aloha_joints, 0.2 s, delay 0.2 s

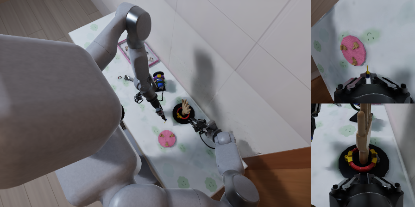R joints 7 56 -88 63 52 14 -38, 475 -35 30, -3 72 -69, 100 5 0, 16. L joints -39 -73 143 -106 31 18 -28, 331 49 74, 9 -67 -74, 34 72 -61, 8. Camera 107 -174 1105, 21 31 -93, 83 -56 0
[-0.682, -1.266, 2.493, -1.849, 0.543, 0.316, -0.493, 0.10, 0.125, 0.986, -1.536, 1.104, 0.907, 0.250, -0.667, 0.19]

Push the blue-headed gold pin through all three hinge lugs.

[-0.691, -1.310, 2.503, -1.793, 0.770, 0.431, -0.445, 0.00, 0.125, 0.988, -1.537, 1.102, 0.906, 0.251, -0.667, 0.18]
